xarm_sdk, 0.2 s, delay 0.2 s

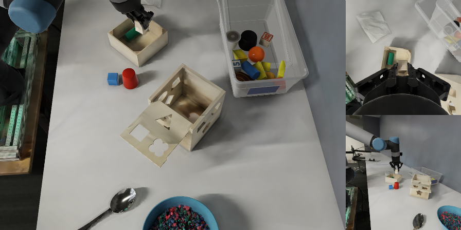R 484 54 139, 20 22 -95, 79 -62 2, 26. Camera 542 -604 841, 2 45 -89, 100 -6 -1
arm.set_servo_cartesian([483.9, 53.7, 138.9, 178.7, -17.4, 52.3])
arm.set_gripper_position(261)

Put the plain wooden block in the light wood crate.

arm.set_servo_cartesian([493.8, 103.6, 143.9, 180.0, -19.9, 42.8])
arm.set_gripper_position(0)
